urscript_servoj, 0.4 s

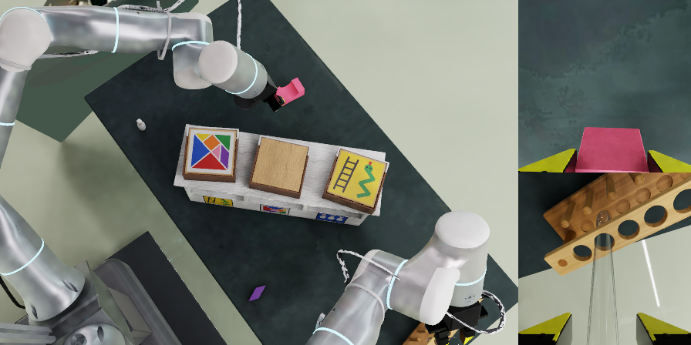R joints 28 -42 -34 81 -55 2 -50, 721 -581 195, -18 -50 -85, 94 -34 0, 40. L joints 2 -50 -3 75 65 48 152, 794 195 82, 41 -7 -91, 13 99 -2, 40. Camera 362 -313 1533, 17 23 -96, 81 -59 0
servoj([0.4938, -0.7305, -0.5970, 1.4066, -0.9552, 0.0402, -0.8698]) # right
rq_move(135) # right
servoj([0.0393, -0.8691, -0.0465, 1.3141, 1.1385, 0.8406, 2.6533]) # left
rq_move(136) # left

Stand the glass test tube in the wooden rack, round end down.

servoj([0.4956, -0.7287, -0.5965, 1.4080, -0.9582, 0.0409, -0.8697]) # right
rq_move(134) # right
servoj([0.0654, -0.9103, -0.0266, 1.3001, 1.1583, 0.8698, 2.6502]) # left
rq_move(255) # left
